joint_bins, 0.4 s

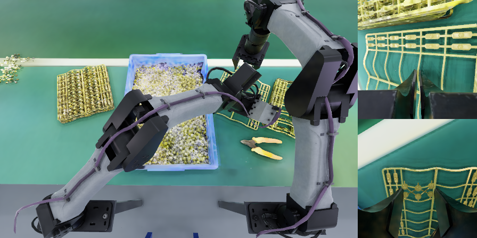R joints 7 144 135 -66 11 31, 518 -249 58, 28 -15 -95, -44 -90 2, 48. L joints -54 151 124 -18 22 65, 363 -251 20, 9 -75 -65, -75 38 -54, 4. Camera 56 0 553, 43 1 -90, 1 -100 -1

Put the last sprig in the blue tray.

128 129 129 127 128 128 103 128 128 128 128 128 128 0
